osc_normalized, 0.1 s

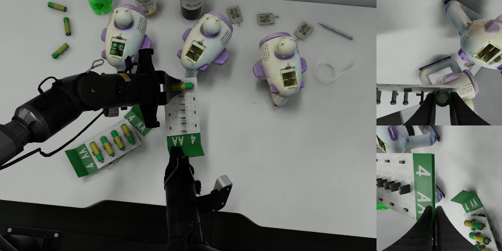R 229 7 129, 87 20 -45, -47 6 -88, 1. L 353 29 186, 39 -58 -71, 92 18 35, 13. Camera 101 -30 863, 25 3 -97, 12 -99 0

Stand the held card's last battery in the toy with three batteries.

[0.002, -0.001, 0.006, 0.000, -0.004, 0.003, 1.00, -0.005, 0.022, 0.043, -0.006, -0.028, 0.002, 1.00]
